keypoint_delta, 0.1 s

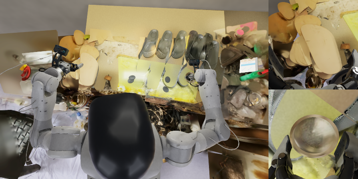R 423 1120 443, 1 94 34, 100 -1 -1, 87. L -358 873 455, 26 57 78, 94 4 -34, 126. Camera 1132, 0 95 30, 100 0 0

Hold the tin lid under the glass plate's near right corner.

R500490497509501500489501500
